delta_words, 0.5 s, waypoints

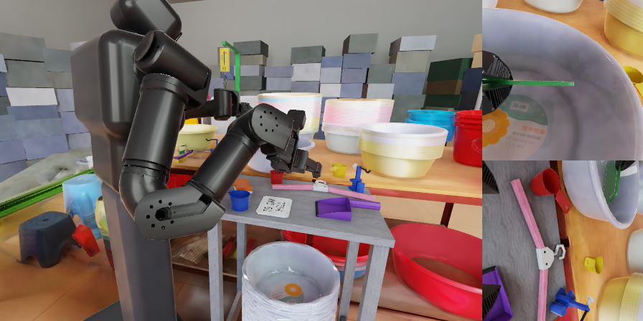R 188 250 725, 38 57 73, 88 1 -47, 94. L 164 236 1139, 69 69 20, -52 67 -53, 5. Camera 360, 0 28 96, 100 0 0

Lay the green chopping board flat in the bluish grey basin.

L down 23 near 1 tipaway 0 close 5
